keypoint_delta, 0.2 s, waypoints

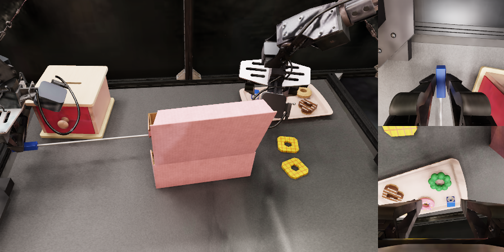R 194 462 609, 8 90 43, -98 0 19, 62. L -344 461 434, -1 100 0, -15 0 99, 14. Camera 530, 0 69 73, 100 0 0

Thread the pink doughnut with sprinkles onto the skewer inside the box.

R500500500504500499495500501 L510501501502499487498499514
